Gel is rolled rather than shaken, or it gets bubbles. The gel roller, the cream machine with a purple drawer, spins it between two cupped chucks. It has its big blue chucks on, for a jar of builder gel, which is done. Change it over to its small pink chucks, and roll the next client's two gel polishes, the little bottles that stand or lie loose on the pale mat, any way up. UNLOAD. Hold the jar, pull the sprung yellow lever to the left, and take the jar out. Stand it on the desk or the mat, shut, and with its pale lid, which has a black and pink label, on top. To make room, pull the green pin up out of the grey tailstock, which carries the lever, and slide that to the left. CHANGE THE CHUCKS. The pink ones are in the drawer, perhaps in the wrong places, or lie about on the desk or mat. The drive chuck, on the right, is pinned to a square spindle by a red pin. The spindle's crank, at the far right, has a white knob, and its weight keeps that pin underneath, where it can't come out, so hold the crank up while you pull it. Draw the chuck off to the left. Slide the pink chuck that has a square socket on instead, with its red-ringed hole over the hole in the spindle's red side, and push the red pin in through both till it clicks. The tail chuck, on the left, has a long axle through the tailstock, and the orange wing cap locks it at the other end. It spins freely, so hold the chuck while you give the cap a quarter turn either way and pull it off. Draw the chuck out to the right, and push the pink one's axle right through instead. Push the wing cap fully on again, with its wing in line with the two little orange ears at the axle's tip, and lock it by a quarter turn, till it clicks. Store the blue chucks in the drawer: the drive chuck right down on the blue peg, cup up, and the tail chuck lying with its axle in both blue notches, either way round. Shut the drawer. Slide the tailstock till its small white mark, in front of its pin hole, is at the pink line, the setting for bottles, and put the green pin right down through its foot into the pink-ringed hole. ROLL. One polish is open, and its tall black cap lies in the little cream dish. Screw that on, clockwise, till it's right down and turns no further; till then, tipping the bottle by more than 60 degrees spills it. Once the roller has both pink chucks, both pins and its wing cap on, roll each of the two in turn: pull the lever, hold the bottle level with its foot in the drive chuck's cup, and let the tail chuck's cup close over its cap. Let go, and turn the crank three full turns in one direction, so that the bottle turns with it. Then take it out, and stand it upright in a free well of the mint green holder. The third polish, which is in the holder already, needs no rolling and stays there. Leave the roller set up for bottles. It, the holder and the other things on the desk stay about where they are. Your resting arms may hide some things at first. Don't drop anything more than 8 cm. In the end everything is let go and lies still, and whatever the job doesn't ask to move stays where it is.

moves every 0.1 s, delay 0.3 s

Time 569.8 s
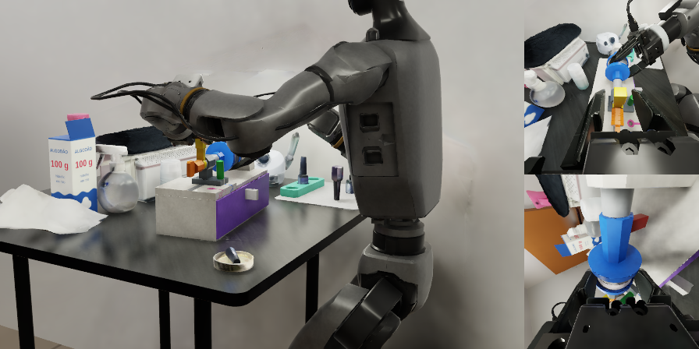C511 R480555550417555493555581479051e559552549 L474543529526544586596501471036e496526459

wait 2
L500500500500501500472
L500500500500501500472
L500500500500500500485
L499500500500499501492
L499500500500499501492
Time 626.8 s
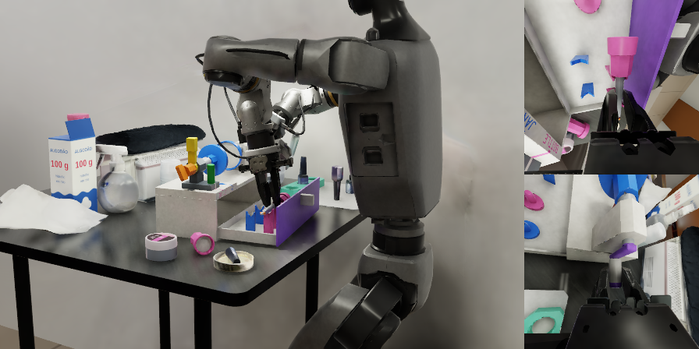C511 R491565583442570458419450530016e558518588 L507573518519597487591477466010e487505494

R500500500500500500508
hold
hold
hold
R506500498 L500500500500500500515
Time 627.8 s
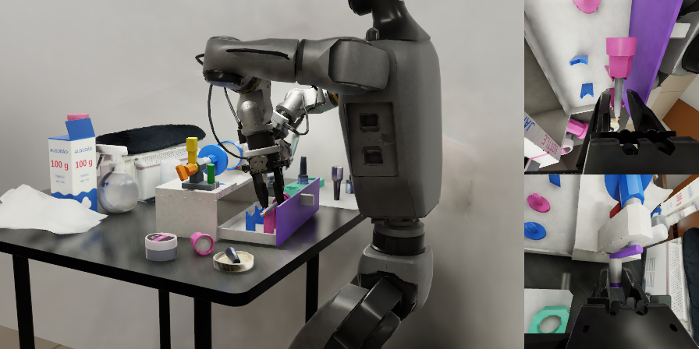C511 R494564582443570458418451529016e561516589 L507572518520597487591477466023e487503493

R505479498 L497464515525504506505
R501477499 L498470522533506508505
R495478502 L496474530538506509500
R490478504 L494474535540507510500
R489484505 L486473543541507511500
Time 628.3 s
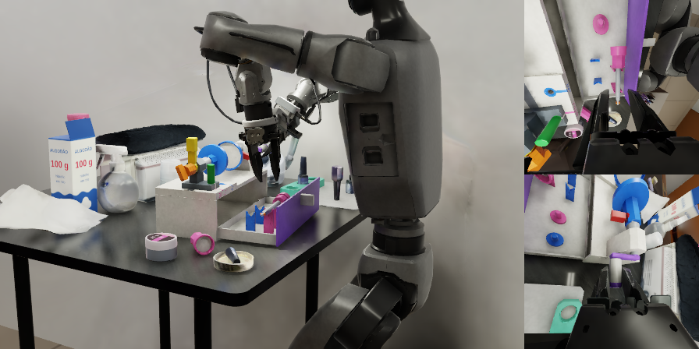C511 R499557580443570458418451529016e567510590 L505558522513599511592492461027e487497484

R488487504 L482471548542507512500
R493494502 L474471556540506512500
R496497501 L468471561539505512500
R498498500 L468476553530503510500
R498498500 L472480540522502508500
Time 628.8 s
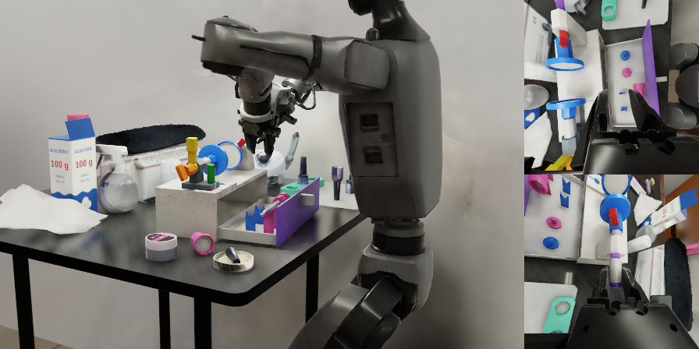C511 R495551581443570458418451529016e566508590 L499549539504578562588527460027e488501470

R498498500 L482486522512501506500
R499499500 L490492509506500504500
R499499499 L496495503502500502500
L498496502
L498496502
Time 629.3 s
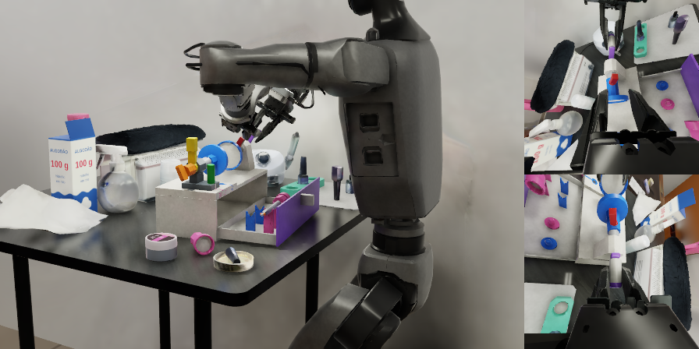C511 R495550582442570458418451530016e565509590 L490544554501558582584544468027e487507472

L498496501
L498496501
L498496501
L498497501
L499498501
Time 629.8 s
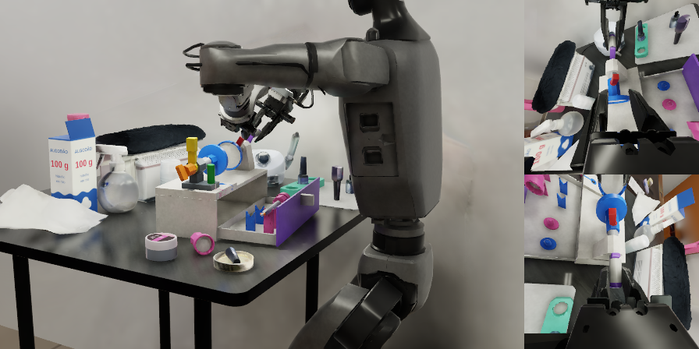C511 R495550582442570458418451530016e565509590 L490544554501557582584545468027e487507472

L499498501
hold
hold
hold
hold
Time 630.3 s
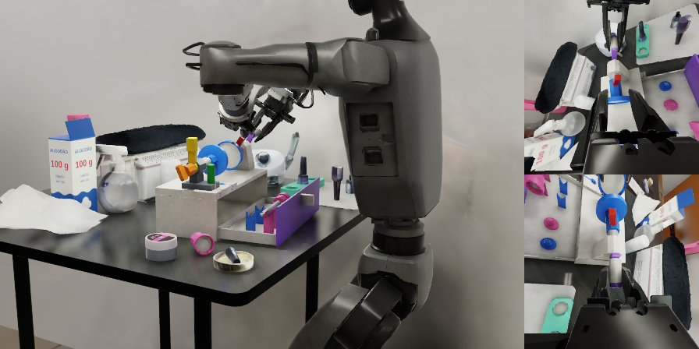C511 R495550582442570458418451530016e565509590 L490543554500557582583546468027e487507473

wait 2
L502505505503499505500
L503509510505498510500
L502515516504498509500
L500518519501499504500
L497515516
L494512511
L497508505
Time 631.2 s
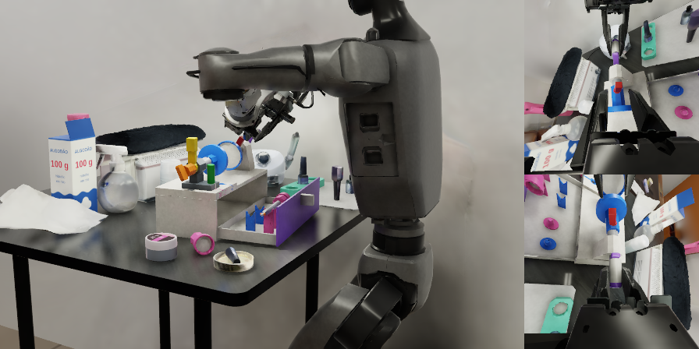C511 R495550582442570458418451530016e565509590 L491546560495552585579554471027e486510477

L499505502
L500503499
L501503499
L501503499499500500472
L502503499499500500472
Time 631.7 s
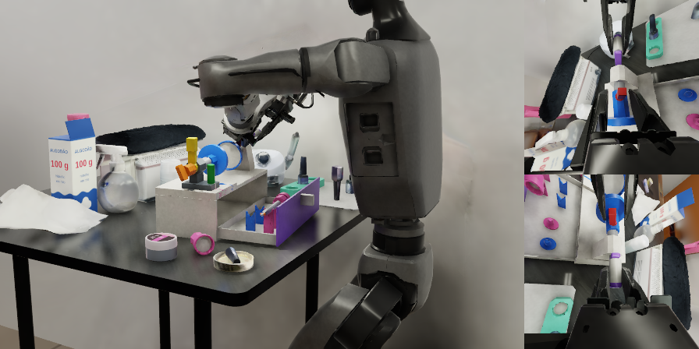C511 R495550582442570458418451530016e565509590 L489549563493552585579554473027e486512481

L502502499499500500486
L500501499500499500489
L500501499500500500490
L500501500500500500490
hold
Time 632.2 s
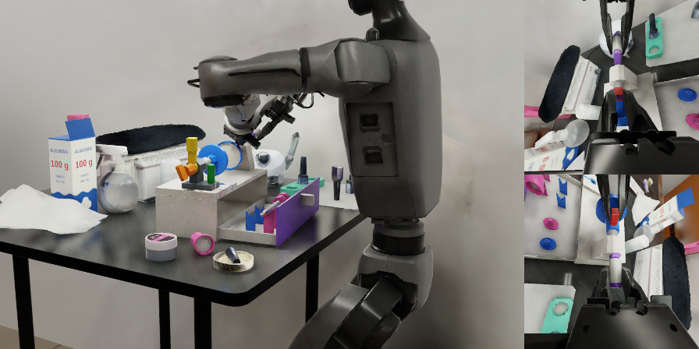C511 R495550582442570458418451530016e565509590 L489549563493553585579555473011e486512481

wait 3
L502498499
L503495499
L504492498
L505489499
L506486499
L505487499
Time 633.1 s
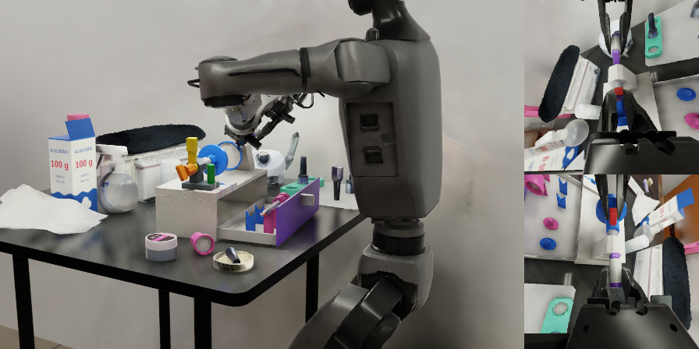C511 R495550582442570458418451530016e565509590 L490549563493553584579554472010e486512481

L505487499
L505487500
L503490500
L501493501
L499494501
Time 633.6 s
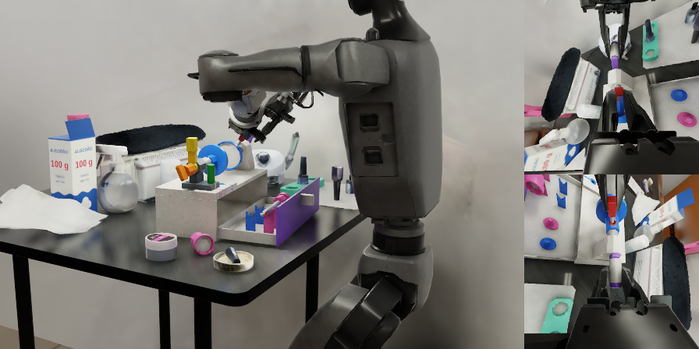C511 R495550582442570458418451530016e565509590 L492545562493553584579554472010e486510480

L499494501
L500494501
L500495501
L500496501
L499498501
hold
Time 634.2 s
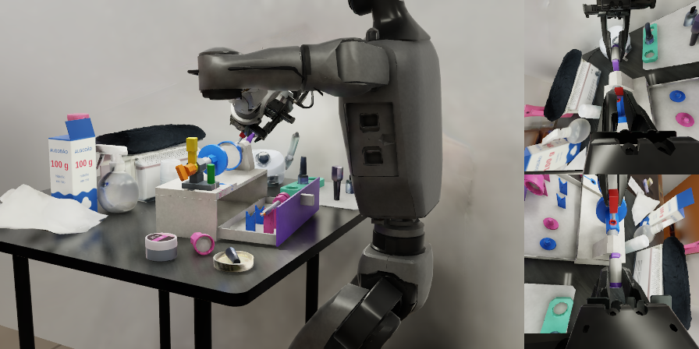C511 R495550582442570458418451530016e565509590 L493544562493553585579554472010e486509480

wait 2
R505504499 L504495494492503505491
R510509497 L507490487484507511491
R511517496 L509493480475510516491
R510522496 L508500476470511519491
R504527499 L503508475467511521491
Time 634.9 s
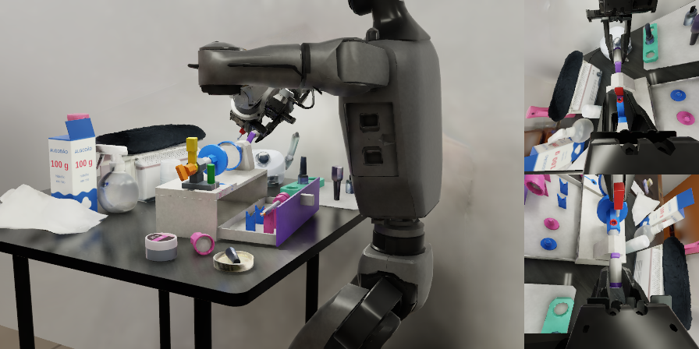C511 R496551581442569458419450531016e566509590 L493540561493558581574558466010e486504482

R497529502 L499513475467510522491
R488525505 L492518477468509523491
R482519507 L488519478469508523491
R483511508 L483522480469508524491
R486505506 L481524482470508525491
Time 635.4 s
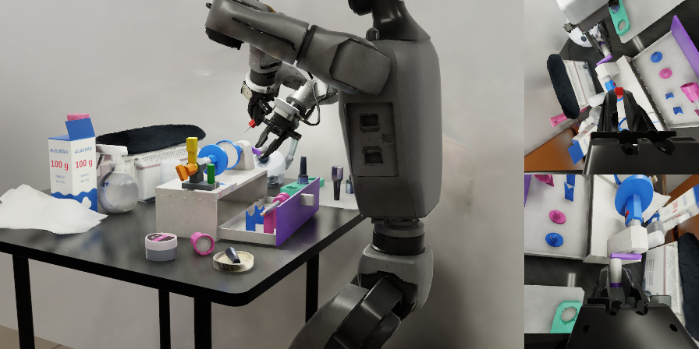C511 R497562581443570458418451530016e565513589 L498540552483585551544552427010e491488492

R493502504 L479527483470507526491e520501538
R497501502 L477528484470507526491
L474529487472506526491
L472531488474505525491
R499500499500499499520 L478527491483502517491
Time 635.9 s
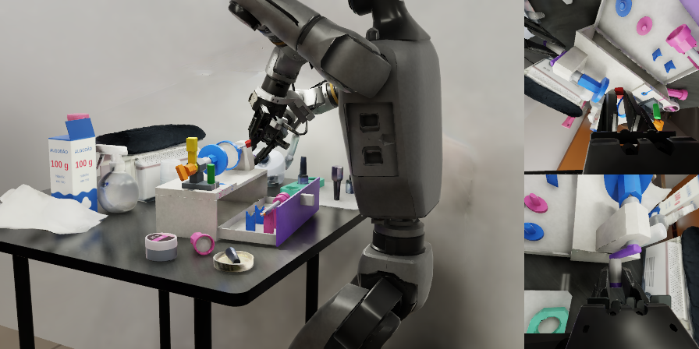C511 R492565582442569458419450531016e559518588 L494552544454588510511517402010e501484509

R499500499500499500520 L482523493492499510491
R507496504500500499511 L486515495498498505491
R513490507 L489511497499498504491
R514488508 L490505498500499503491
R511488504 L492502498
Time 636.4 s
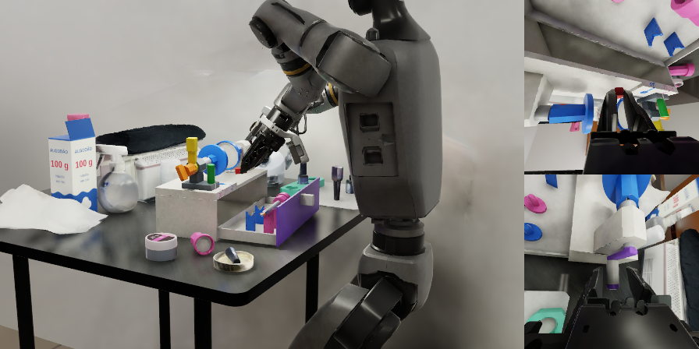C511 R492564583441569458419450530035e560517588 L490562542441581497504499400010e507491520

R506492502 L492500497
R503497500 L493501496
L493501497
L493500497499498502491
L494500498
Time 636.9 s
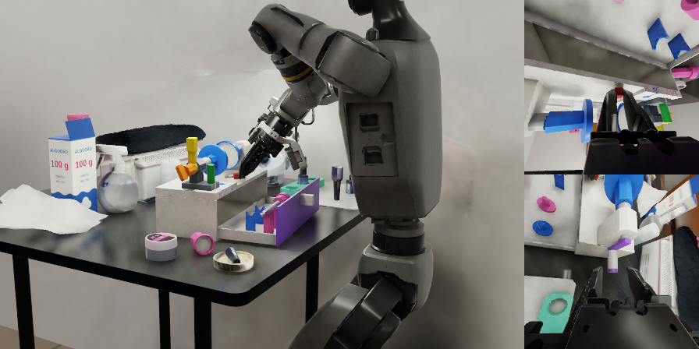C511 R496559586442570458419450530035e563514589 L490563542440580498504500400010e507493521

L496500498
L498501499
hold
hold
hold
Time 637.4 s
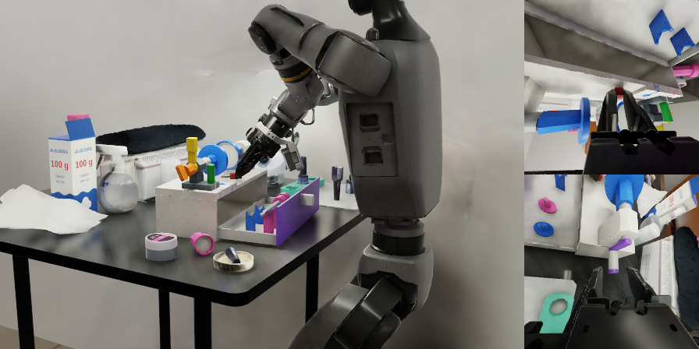C511 R496559586442570458419450530035e563514589 L488563542439579496505500400010e507493521

hold
L501500500500500500517
L500500500500500500517
L500500500500500500512
hold
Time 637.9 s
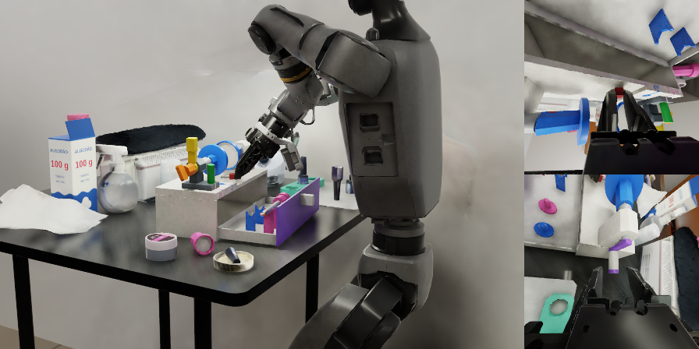C511 R496559586442570458419450530035e563514589 L488563542439579496506499400013e507493520

hold
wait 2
R502488500507494497509 L500489500
R504475500513489495509 L500478500
R499470483515488500505 L505463490502501495500
R494474465512490505500 L510456480503501489500
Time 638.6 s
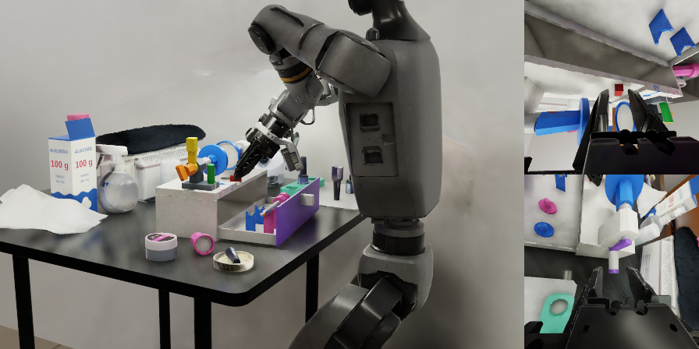C511 R496557586444572459417450525041e564512590 L487561542438579496506499400025e506488516

R487487449504496513500 L517455465504500481500
R481497443498502520500 L523459456503501477500
R484504453495505519500 L525463448502496476500
R487503466496505515500e503517499 L525467446500493478500
R491501482498503509500e501514499 L520480455498489485500
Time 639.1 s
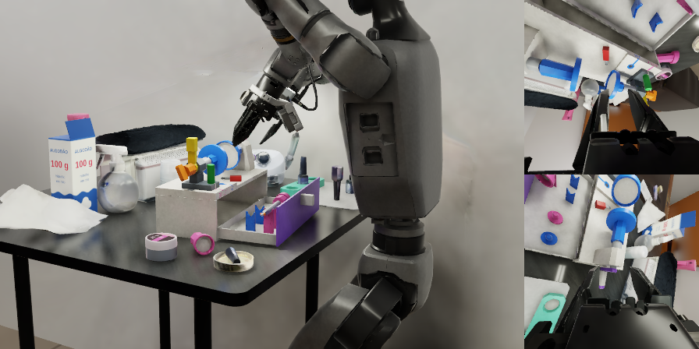C511 R493549571439569461422439514044e566507590 L489542532452588501511507401025e504476501

R494497493500502506500 L514491466496487491500
R495495500502501504500 L508499482496491496500
R498499499 L503500492498495498500
L502501498
hold
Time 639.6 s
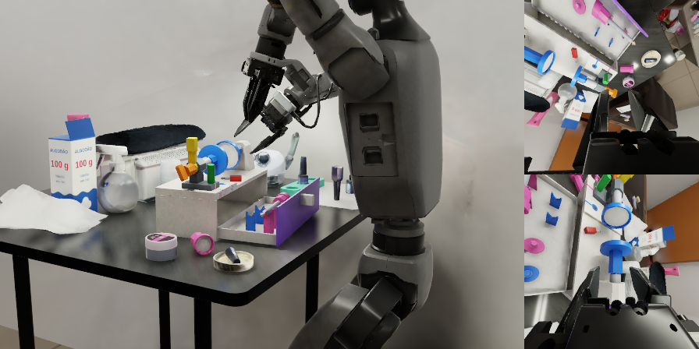C511 R491550563429559461431431522044e568511590 L495532514471596495528503404025e504470478

hold
hold
hold
hold
hold
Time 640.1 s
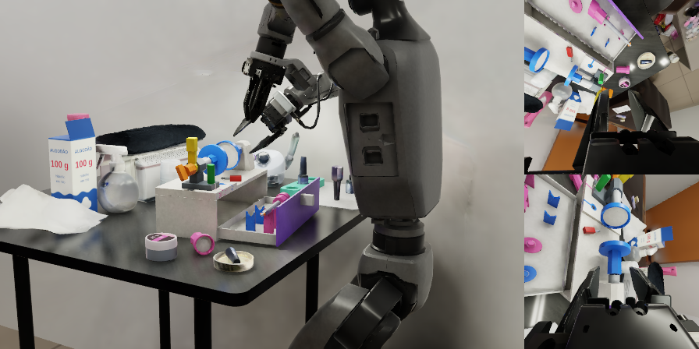C511 R490550563428558462432430521044e567512590 L496532514472596494529502404025e504469477

R495504497500501499500
R490507495
R485511493500503498500
R483516495501505497500
R485515497502505497500
R488511500502504498500
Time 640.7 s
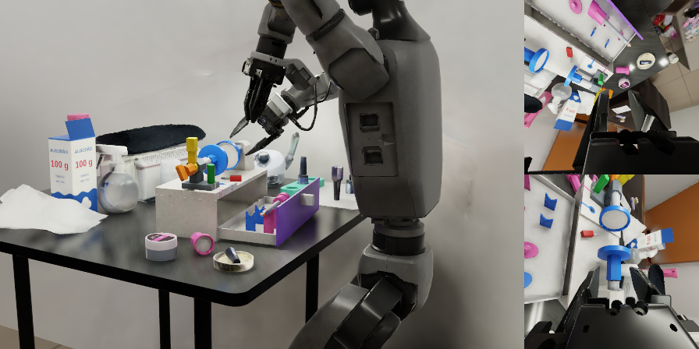C511 R487552560428558462432430522044e565514589 L496532514472596494529502404025e504469477

R494506502502503499500
R498503502
R500501502
hold
R500500500501499499460
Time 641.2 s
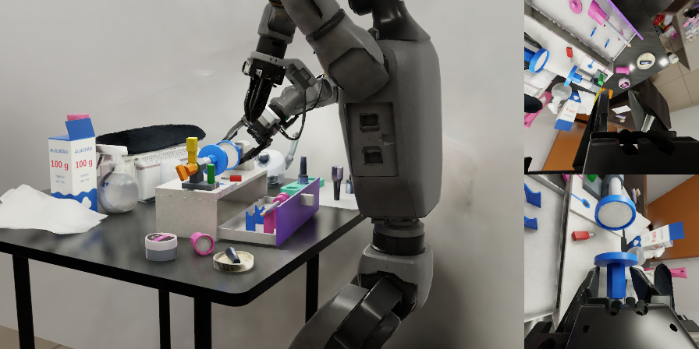C511 R483556559428560467431432526044e560517588 L496532514472596494529502404025e504469477

R500500500501499499460
R500500500501500500472
R500501500500500500477
R500500500500500500477
R500500500500500500477
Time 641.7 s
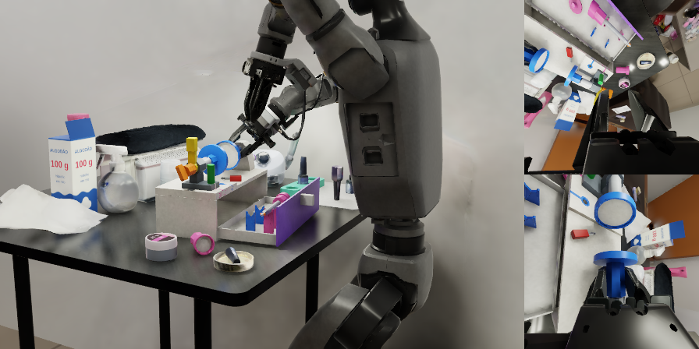C511 R483556559428561467431432525024e560517588 L496532514472596494529502404025e504469477

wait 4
R500500497497497501490
R499499494494494502490
R497499490494494502490
R496499487496496501490
R495500486
R495500486
R496500488
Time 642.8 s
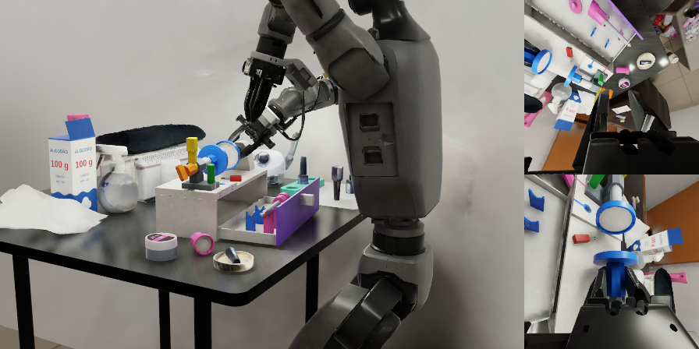C511 R482556556429557459431431524024e559518588 L496532514472596494529502404025e504469477

R497498491
R497498495
R498498496
R499498498
R499498498
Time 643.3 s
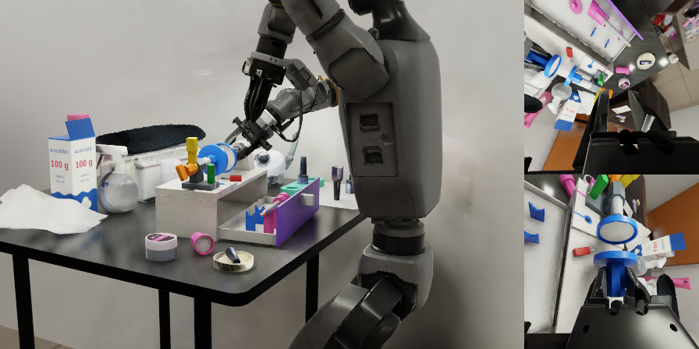C511 R481556552430558459430433524024e557519587 L496532514472596494529502404025e504469477

R499498498
R499498498
R499498498
R499498499
hold
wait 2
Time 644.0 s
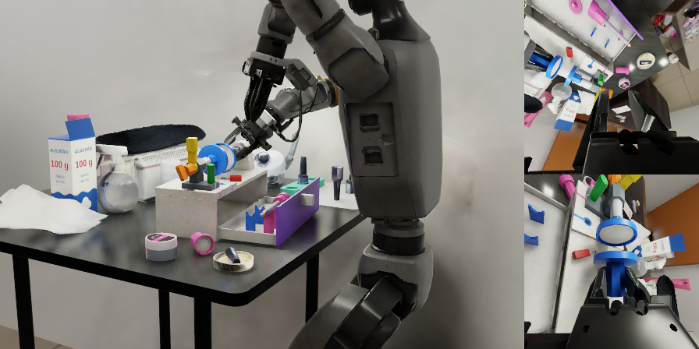C511 R481556551429557459431432524024e557519587 L496532514472596494529502404025e504470476

R506486492492494499490 L502490510507498494540
R512473485485488499490 L505481519515495488540
R519460480476483498490 L507476531523494481540
R523455481471482498490 L509476536527494478521
R526459489466483498490 L508482540530494477508
R527464498464485498490 L507486541532495478500
R526479516463490501490 L506495541533496478500
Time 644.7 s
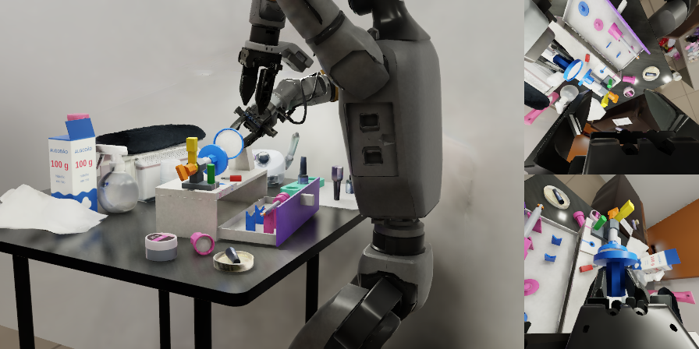C511 R488544544442544431423442527024e559520587 L498526524494598519541520411079e501474471

R526490529462495503490e511535488 L505500541534497479500
R519500534470500505490e508534486 L504508541534498479500
R512502534479504506490 L503512541535499480500e479541499
R506502523490503504490 L502510534530500485500e483538502
R504502513496503501490 L500503527525501492500
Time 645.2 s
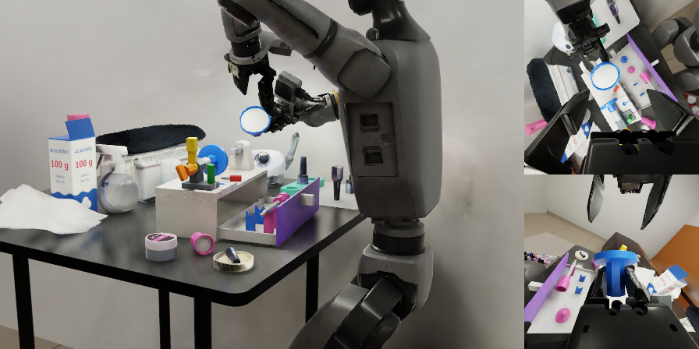C511 R498539550453505412418460542024e562526585 L499529538519579558558539428079e495484468

R502501505 L501493518516502498500
R502501502 L501491509509502500500
R502501501 L502490504505501502500
R502501501 L502492503503501501500
R501501501 L503493502503501501500
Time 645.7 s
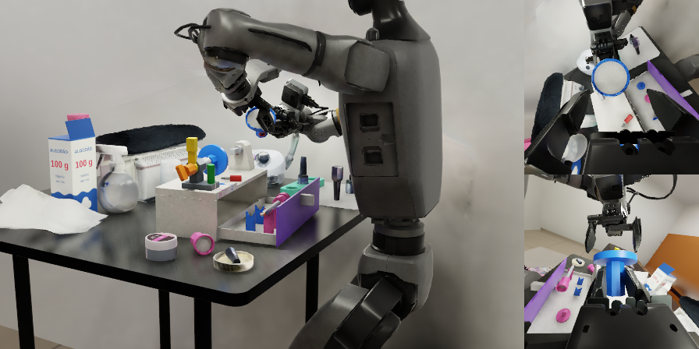C511 R499539555450496413421461547024e563531583 L498535548529556578566547441079e490496468

L503493502
L502494502
L501496501
L501497501
L500498501
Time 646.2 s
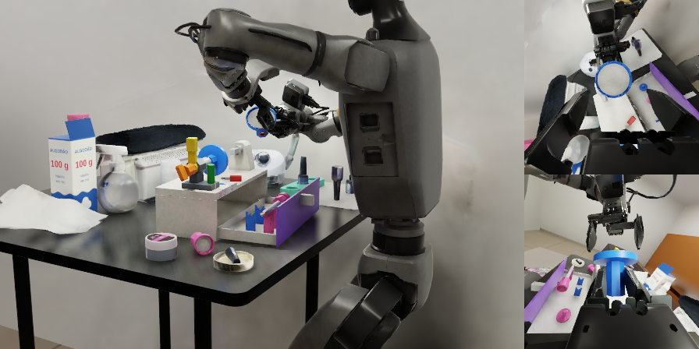C511 R499539555450496414421461548024e563531583 L499534548529554579566548442079e490496468

hold
hold
hold
hold
hold
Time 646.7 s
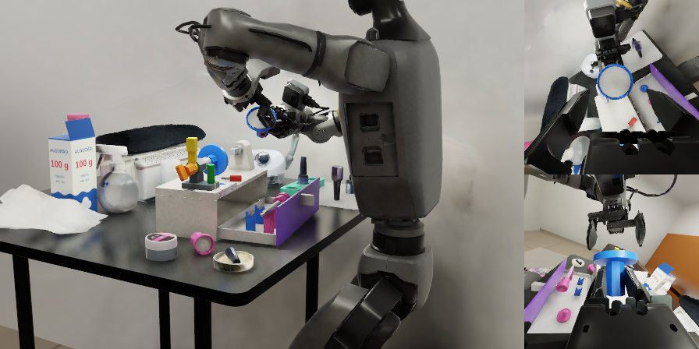C511 R499539555450496414421461548024e563531583 L499533549529554579565549442079e489496469

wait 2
L501503506499499501500
L502505511
L504510516
L503512518
L503512515
L500510511
L499506505
L499504501
